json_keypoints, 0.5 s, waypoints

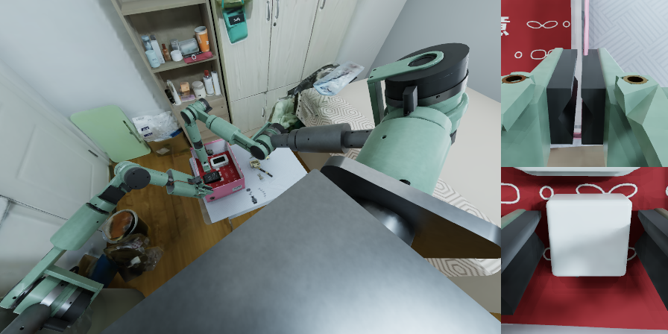R 653 -168 36, 0 0 -100, -97 25 0, 48. L 483 -102 103, -15 -55 -82, -97 25 0, 3. Base. Head -38 55. Camera 95 -40 787, 45 -34 -82, -61 -79 0
{"right": {"points": [653.2, -168.2, 155.6, 685.9, -176.2, 35.5, 620.0, -159.5, 35.7]}, "left": {"points": [500.2, -35.8, 201.0, 471.6, -99.2, 102.5, 493.9, -105.0, 102.5]}, "base": [0.0, 0.0, 0.000], "head": [-0.657, 0.966]}

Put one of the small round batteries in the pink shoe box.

{"right": {"points": [640.9, -183.7, 252.3, 676.9, -189.1, 132.5, 606.2, -177.0, 132.1]}, "left": {"points": [500.1, -35.7, 200.9, 473.1, -99.6, 102.5, 492.4, -104.7, 102.5]}, "base": [-0.1, -0.1, 0.000], "head": [-0.655, 0.965]}
